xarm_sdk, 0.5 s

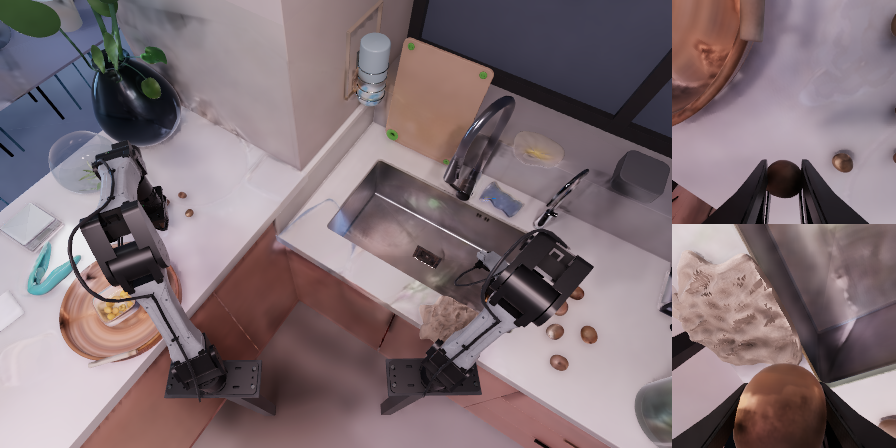R 195 -437 -17, -4 15 -99, 47 -87 -15, 44. L 367 418 86, -3 2 -100, 96 29 -2, 22. Camera -135 -20 968, 49 -1 -87, -1 -100 1
right.set_servo_cartesian([195.2, -437.3, -16.6, -171.2, -2.3, 28.0])
right.set_gripper_position(379)
left.set_servo_cartesian([366.7, 418.0, 85.5, -178.8, -1.7, 107.0])
left.set_gripper_position(186)

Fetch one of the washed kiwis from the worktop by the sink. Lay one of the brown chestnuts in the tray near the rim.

right.set_servo_cartesian([241.6, -384.1, 14.4, -162.6, -6.9, 21.4])
right.set_gripper_position(335)
left.set_servo_cartesian([281.7, 415.6, 102.1, -179.5, 4.5, 113.2])
left.set_gripper_position(147)
